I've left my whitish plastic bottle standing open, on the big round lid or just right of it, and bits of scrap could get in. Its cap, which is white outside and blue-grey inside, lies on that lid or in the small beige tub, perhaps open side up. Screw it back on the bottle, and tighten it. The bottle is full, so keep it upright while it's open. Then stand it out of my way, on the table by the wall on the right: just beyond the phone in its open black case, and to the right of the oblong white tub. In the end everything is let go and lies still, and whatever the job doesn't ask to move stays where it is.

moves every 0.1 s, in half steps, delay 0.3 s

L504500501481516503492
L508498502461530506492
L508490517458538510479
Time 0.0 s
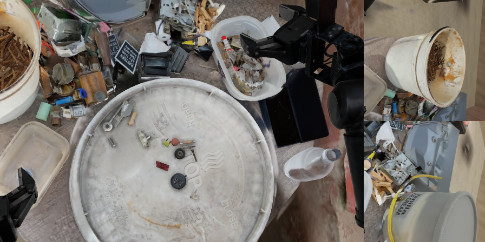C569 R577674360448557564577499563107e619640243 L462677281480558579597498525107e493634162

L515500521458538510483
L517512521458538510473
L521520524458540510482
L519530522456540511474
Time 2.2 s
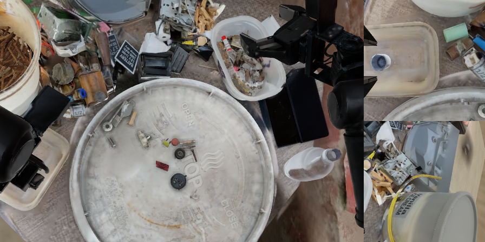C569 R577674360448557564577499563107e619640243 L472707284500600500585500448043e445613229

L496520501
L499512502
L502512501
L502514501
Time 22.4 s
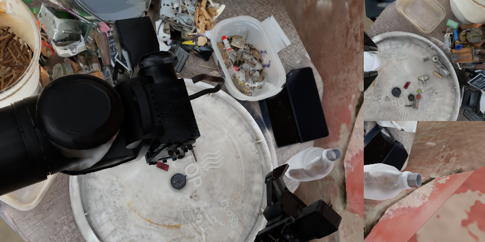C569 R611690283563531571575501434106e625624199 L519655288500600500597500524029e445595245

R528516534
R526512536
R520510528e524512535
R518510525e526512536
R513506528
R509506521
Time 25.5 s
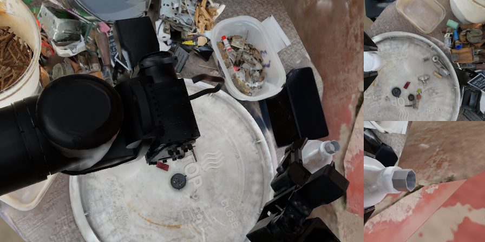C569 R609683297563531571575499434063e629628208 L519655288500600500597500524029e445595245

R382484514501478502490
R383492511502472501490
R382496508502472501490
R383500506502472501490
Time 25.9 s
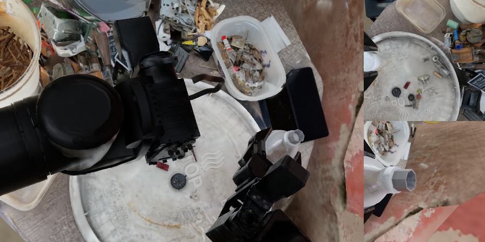C569 R586678299557531576580500440063e618632208 L519655288500600500597500524029e445595245

R383502506501472502490
R383504504501472502490e470522542
R381506504502472501490e469522548
R381508504502470501490
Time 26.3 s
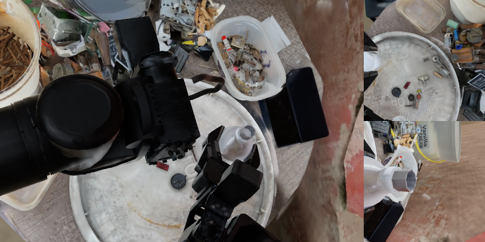C569 R563679300541532586590500457063e611635213 L519655288500600500597500524029e445595245

R382508502502468501490
R381510495502464501490
R382514494502462501490e477516556
R413512485501468502490e492514554
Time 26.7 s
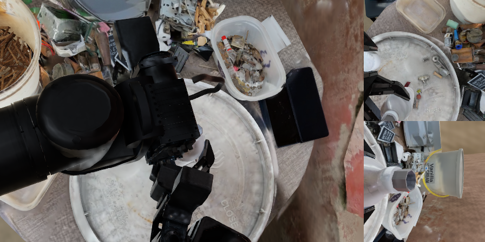C569 R540682300521532592597500477063e605639220 L519655288500600500597500524029e445595245

R441504482506472502490
R465504483504482501490
R477504486502488501490
R488498497e503504519
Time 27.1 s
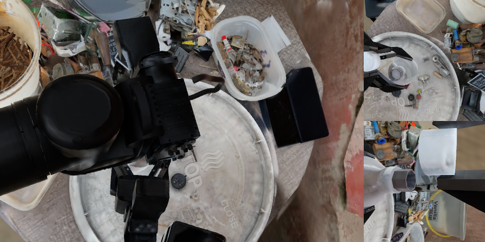C569 R522685296499532595600500501063e602641227 L519655288500600500597500524029e445595245

R496496501e503504519
R498492506
R499494502
R501496502
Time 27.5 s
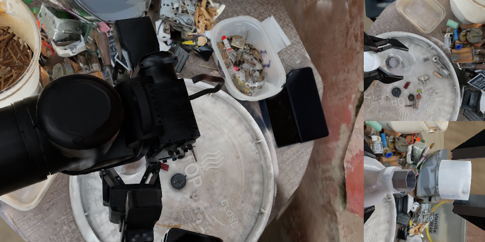C569 R519687294494532595600500506063e602641229 L519655288500600500597500524029e445595245

R501496502
R499496502
R499496502
hold
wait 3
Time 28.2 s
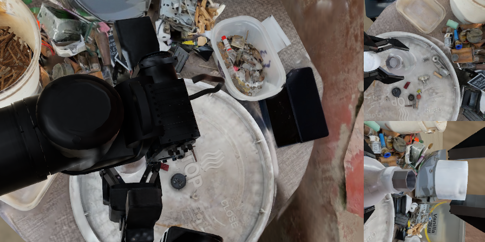C569 R519686295494531595600501506063e602642230 L519655288500600500597500524029e446595245

L499510510
L499522520
L498530524e509478521
L497532520498500499490e508470523
L492518514
L492518506
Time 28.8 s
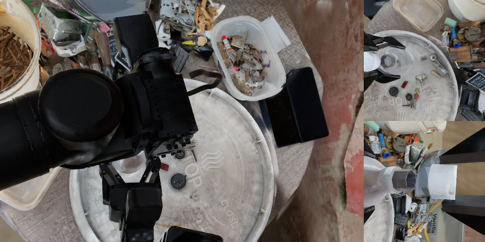C569 R519686295494531595600501506063e602642230 L520659290502600500597498524029e447594247

L499522502e505480514
L498518501e504472516
L493512502
L496514501
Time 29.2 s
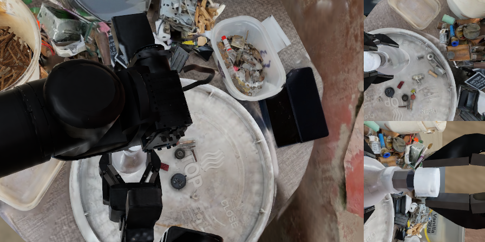C569 R519686295494531595600501506063e602642230 L520663292502600499597498524029e447591249

L498510499
L500510500e504482509
L500514500e505480512
L498510501
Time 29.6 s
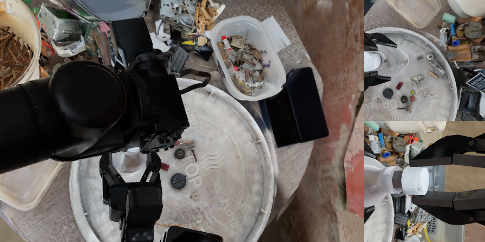C569 R519686295494531595600501506063e602642230 L519665292501600499597499524029e448588251

L500506500
L500506500
L500508500
L500508500e504490507
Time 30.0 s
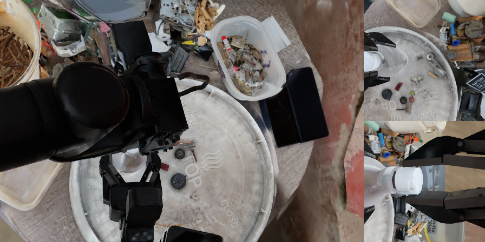C569 R519686295494531595600501506063e602642230 L519666292501600499597499524029e448586252

L501508498498530499490e512480518
L498506499498560499490
R498496499 L498506501500572500490
R498496501 L498506501502572501490
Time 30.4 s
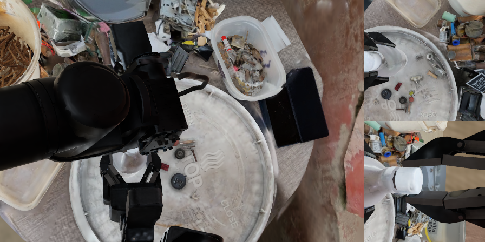C569 R519687295495532595600500506063e602642230 L519667292502600499599499516029e450584254

R498494501 L498506501501570502490
R498494501 L498506501499570502490e538506522
R498496501 L498506501499540502490e522514510
L500506500500508500490
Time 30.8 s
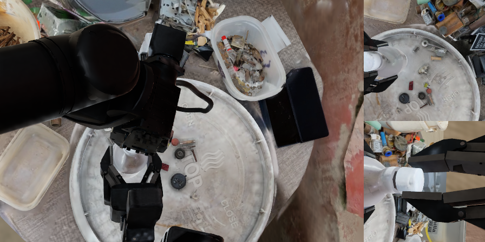C569 R519687294495532595600500506063e602641230 L519667292502600499593498464029e455580259

L500508500
L500508500
L498508499
L498508499
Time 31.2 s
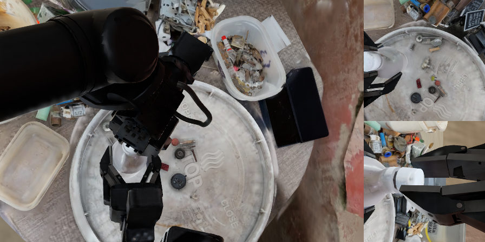C569 R519686295494531595600500506063e602641230 L519667293501600499585499448029e460580261

L499508498
L499508498
L499508498
L499508498
L499508498
L499508498
L499508498
L499508498500526500490
L499508498500554500490
L501506498500566500490
L501506498500564500490
L502506499500564500490
L503506497500564500490e502458509
L501506496502568501490e499424510
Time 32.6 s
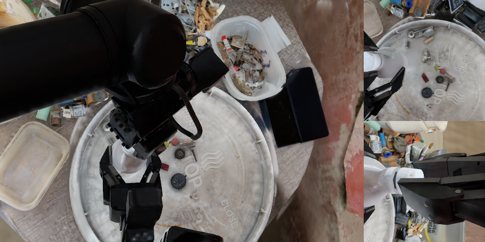C569 R519687295494531595600500506063e602642230 L519667292501600498556498417029e463579263

L498506493502574501490
R497498497 L496504493502570501490
R497498497 L496504493499568502490
L496504493499568502490e495462497
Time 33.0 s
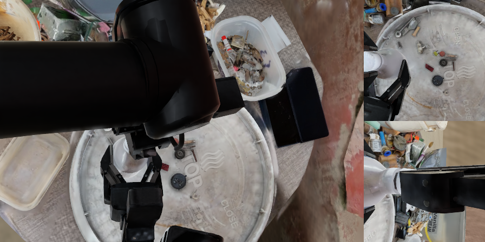C569 R519687295495531595600500505063e602642230 L520668293502600498512498401029e464572264

L495502495500568500490e487476493
R501506496 L498504493501564498490
R501506498 L497502495500564500490
R501504498 L497502497500566500490
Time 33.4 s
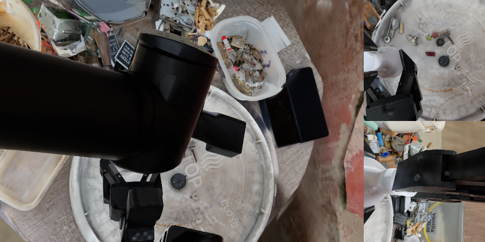C569 R519686295494531595600501506063e602642230 L519668292501600498464498407029e463561264

R502504499 L498502499500566500490e480506491
R502504499 L498502499500566500490e474520489
R504506499 L500504500501562496490
R504504501 L500502500501562496490
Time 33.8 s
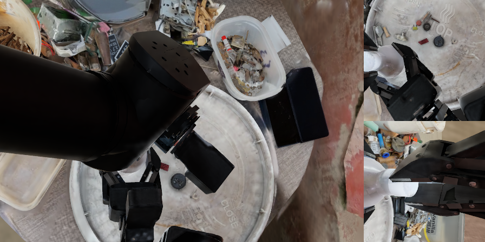C569 R518685295494531595600501506063e602642230 L519667292499600498424498435029e462556263

R504504501 L499502502501564498490e494514498
R504502501 L499502504500564500490e494526500
R504504501 L501502504501562498490
R504502501 L499502504501564498490
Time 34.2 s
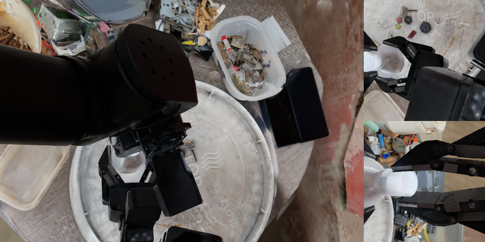C569 R518686295494531595600501506063e602642230 L519668291499600498403499478029e461558262

R504502501 L497500503500566500490e511518507
L497500503500536500490e499522502
R504504501 L499502504501506498490
R504502501 L497502503
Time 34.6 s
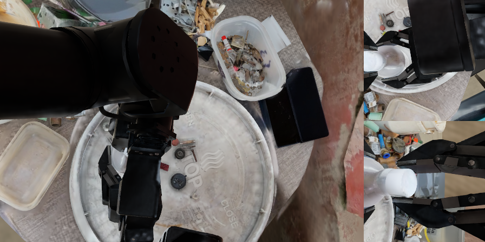C569 R518685294493531595600501507063e602642230 L519668291500600498403500525029e462560263

L497500503
L497500503
L497500503
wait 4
L498500501500500500524
L498500501500500500524
L498500499499500502522
R495498497 L503500497498500499507
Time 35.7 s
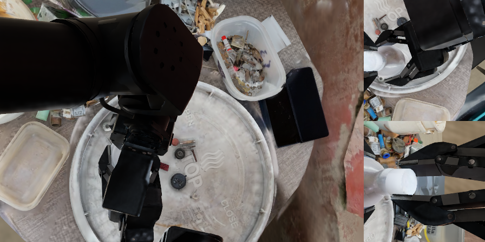C569 R518686295494531595600501506063e602642230 L519668292501600498404501528030e462562264

R495498497 L505500497
R494498498 L504500499
R494498498 L503500497
R496498499
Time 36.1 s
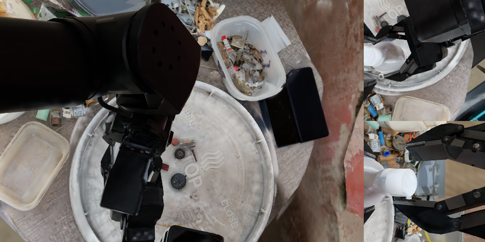C569 R519686295495531595600500505063e602642230 L518668292500600498404501527051e462562264

L499466498
L494430498
R522470525500506500490 L481412503
R547440550500510500490 L469414500e453470467
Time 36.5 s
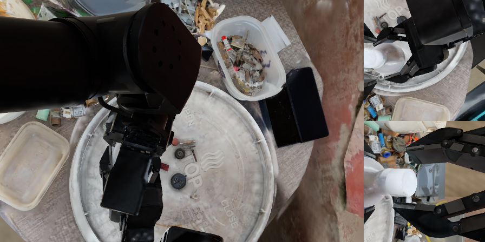C569 R519686295494531595600501506063e603641230 L519666291500600497404501528051e461560263

R572434573502516501490e552500528 L452424495e443480458
R582448580502520501490e548498529 L446434492
R587458585502520501490 L432448490
R589460586502520501490 L424456490
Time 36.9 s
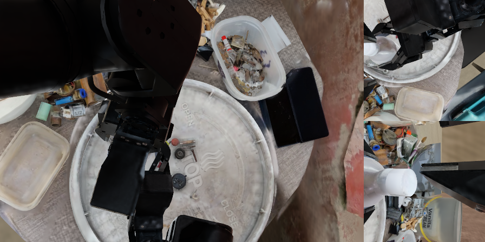C569 R526678302500532595600500500063e608641232 L512650290500600497404501528051e454553257

R594470583502520501490 L452476494
R596476581502522501490 L484492500
R601486580501524498490e522496504
R601490578501524498490e516496500
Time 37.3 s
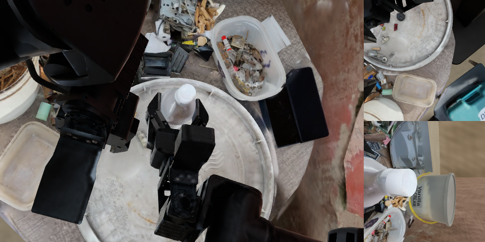C569 R542670318512531594599501487063e616641236 L500642288501600498404501527051e446549250

R605496573500524500490
R605496571502524501490
R610496570502524499490
R610498570502524499490
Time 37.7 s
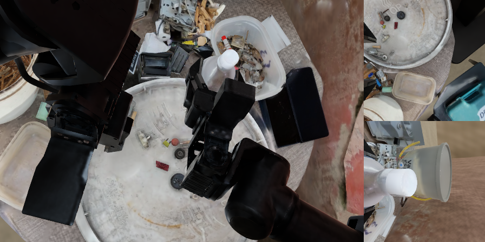C569 R561669333527532591596501472063e620640239 L500642288501600498404501527051e445549249

R612496569502526499490e505498514
R613494565502526499490e501500513
R615498557500528500490
R616498555500528500490
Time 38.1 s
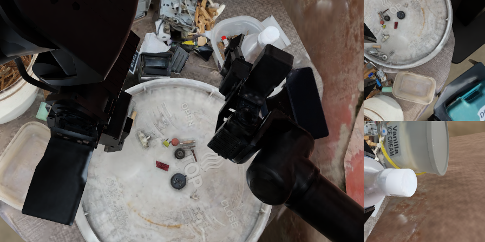C569 R582669347541530586590501456063e623639242 L500642288500600498404501527051e445549249

R617494552502526499490
R622492549502526499490
R620502546502526499490
R619510544502524499490
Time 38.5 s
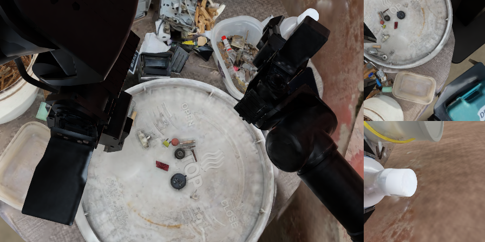C569 R604669357556531577581501441063e623639246 L500642288500600498404501527051e445549249

R597538540500514500490
R577558539500506500490
R545576524
R524580512
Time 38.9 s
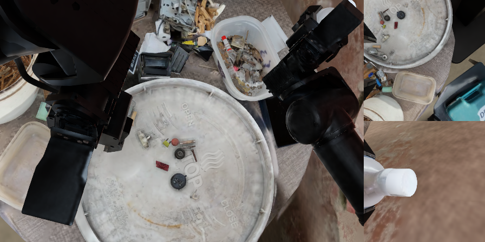C569 R625673365566530569572501431063e623638251 L500642288500600498404501527051e445549249

R505570503
R502558501
R501538502
R503526503e496496524
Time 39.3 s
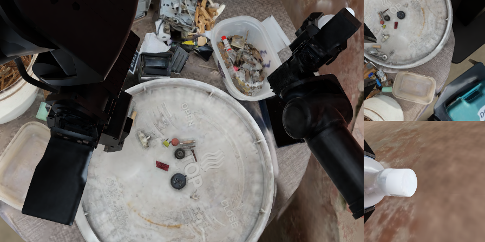C569 R630689368566531568571501430063e619639255 L500642288500600498404501527051e445549249

R503514503e505494520
R505506503
R506504502
R506502502
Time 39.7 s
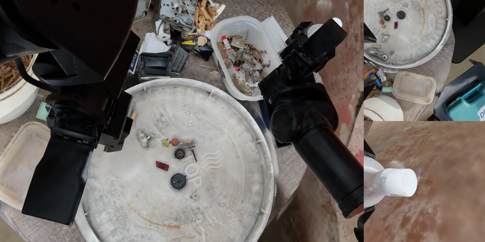C569 R630695368566531568571501430063e616639258 L500642288500600498404501527051e445549249

R504502499
R504502499
R504502499
R504502499
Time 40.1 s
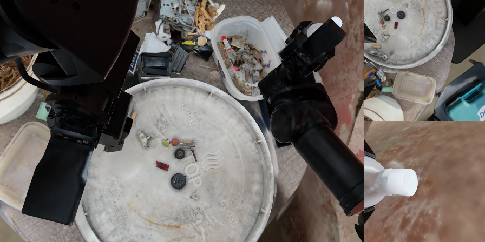C569 R630695369567530568571501430063e616639260 L500642288500600498404501527051e445549249

R504502499
R504502499
hold
hold
R502502499501500498524
R502502499500500500524
R501502498500500500521
R498498499500500500506
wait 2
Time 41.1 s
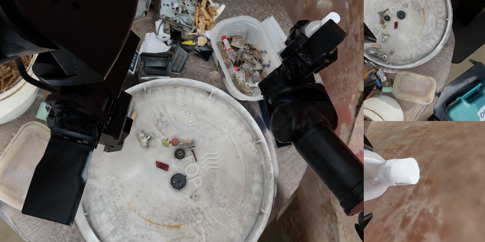C569 R631695369567530568571501430085e616639260 L500642288500600498404501527051e445549249

hold
R482482483
R464462464
R455450457502498501508
R459448458500498500508
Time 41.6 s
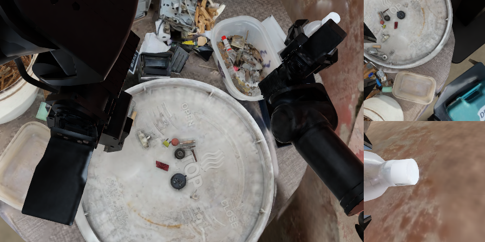C569 R630694367568530567570501429085e617639258 L500642288500600498404501527051e445549249

R463446461500498500512
R464442464500498500508
R477466477500498500505
R491488494
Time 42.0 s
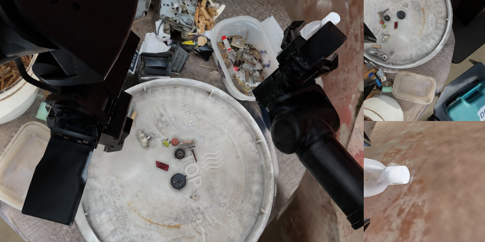C569 R622683360567530568570501429094e621639251 L500642288500600498404501527051e445549249

hold
hold
hold
hold
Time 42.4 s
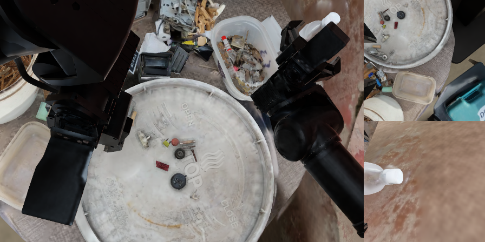C569 R619679357567530568571501430099e624639248 L500642288500600498404501527051e445549249

hold
hold
hold
hold
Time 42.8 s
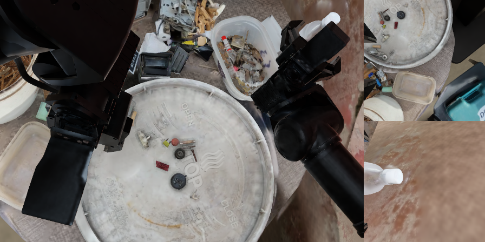C569 R619679357567530568571501430099e624639248 L500642288500600498404501527051e445549249

hold
hold
hold
hold
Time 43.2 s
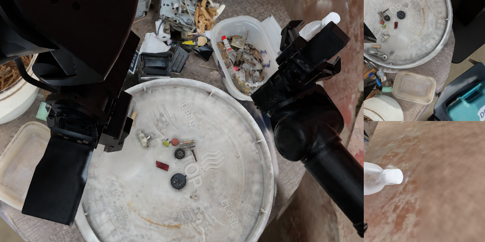C569 R619679357567530568571501430099e624639248 L500642288500600498404501527051e445549249

hold
hold
hold
hold
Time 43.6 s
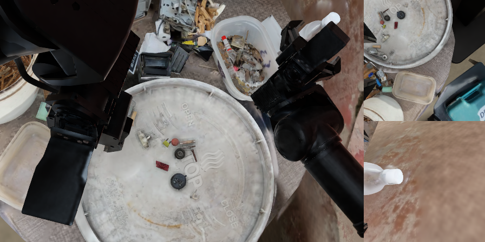C569 R619679357567530568571501430099e624639248 L500642288500600498404501527051e445549249

done
